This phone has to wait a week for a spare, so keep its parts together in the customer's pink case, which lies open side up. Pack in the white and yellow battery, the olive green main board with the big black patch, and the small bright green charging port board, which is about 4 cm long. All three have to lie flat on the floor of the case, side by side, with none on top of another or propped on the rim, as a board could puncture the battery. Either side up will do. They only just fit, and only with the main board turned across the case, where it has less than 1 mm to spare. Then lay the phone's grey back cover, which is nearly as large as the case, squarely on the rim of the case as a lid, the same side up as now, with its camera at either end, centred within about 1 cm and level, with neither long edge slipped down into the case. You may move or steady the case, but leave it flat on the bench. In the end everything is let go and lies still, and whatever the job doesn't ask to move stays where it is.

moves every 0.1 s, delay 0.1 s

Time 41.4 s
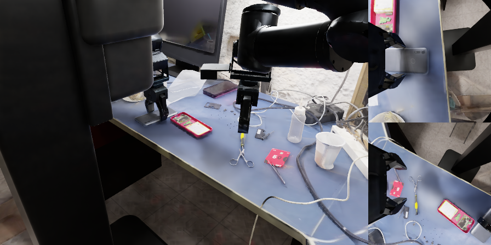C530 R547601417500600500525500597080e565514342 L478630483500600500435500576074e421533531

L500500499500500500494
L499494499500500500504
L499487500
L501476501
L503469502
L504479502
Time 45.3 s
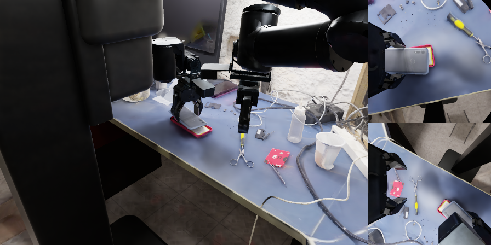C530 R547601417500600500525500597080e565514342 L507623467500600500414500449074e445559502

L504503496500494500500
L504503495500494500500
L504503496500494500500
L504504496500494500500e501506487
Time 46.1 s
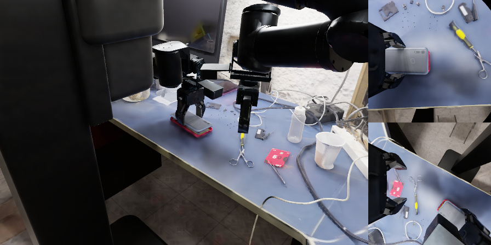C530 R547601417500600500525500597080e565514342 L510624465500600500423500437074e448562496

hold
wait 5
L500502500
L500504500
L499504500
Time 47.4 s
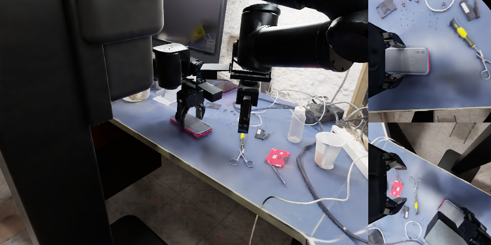C530 R547601417500600500525500597080e565514342 L510626465501600500423500437074e446563494

Le497503494
Le497503495
L499501499
hold
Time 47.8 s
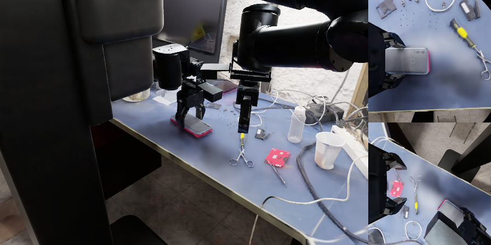C530 R547601417500600500525500597080e565514342 L510626465501600500423500437074e445563493

hold
hold
L500500500501501501514
L500500500501501501512
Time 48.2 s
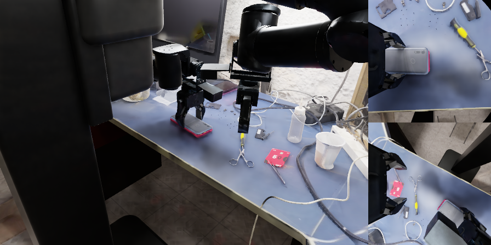C530 R547601417500600500525500597080e565514342 L510626465501600500423500436074e445563493

L501499500500500500508
hold
hold
hold
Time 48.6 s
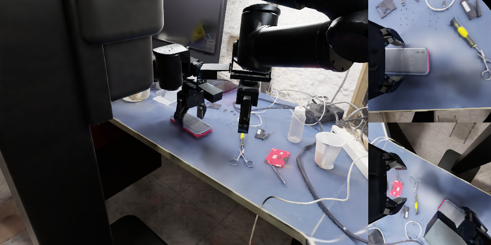C530 R547601417500600500525500597080e565514342 L510627465500600500423500437085e446563493

hold
L500493500500500500510
L500486500500500500510
L497471509501508499507
L492460517501515499500
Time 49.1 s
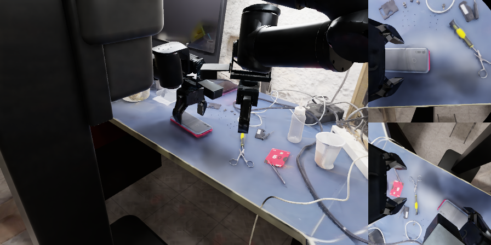C530 R547601417500600500525500597080e565514342 L509622465499600499422499438094e447561497

L487456529501518499500
L484456534501519499500
L492473524501510498500
L499490509
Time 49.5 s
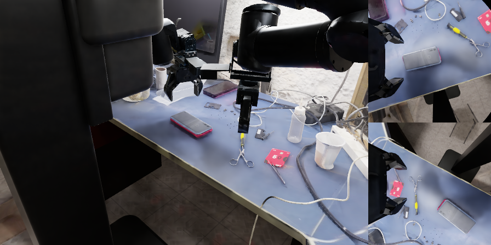C530 R547601417500600500525500597080e565514342 L504607473499600499410499457095e444551513

Le503496503
hold
hold
hold
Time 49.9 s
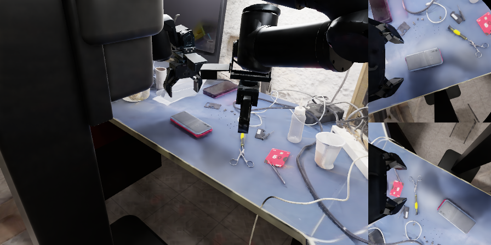C530 R547601417500600500525500597080e565514342 L504605475501600500409500458095e444549516

hold
hold
hold
hold
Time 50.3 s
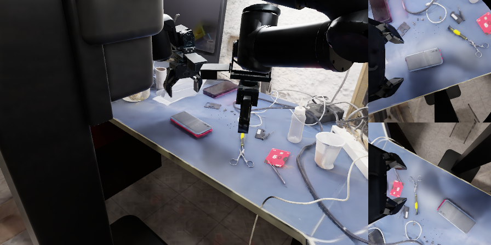C530 R547601417500600500525500597080e565514342 L504605475500600500409500459095e444549516

hold
hold
hold
hold
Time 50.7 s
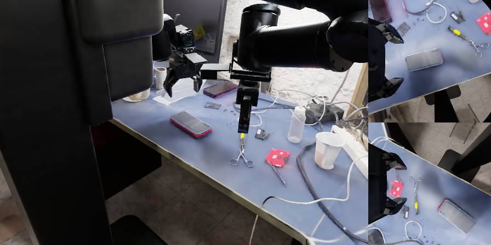C530 R547601417500600500525500597080e565514342 L504605475500600500409500459095e444549516

hold
hold
hold
hold
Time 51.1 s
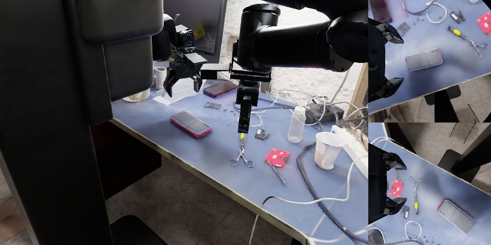C530 R547601417500600500525500597080e565514342 L504605475500600500409500459095e444549516

done
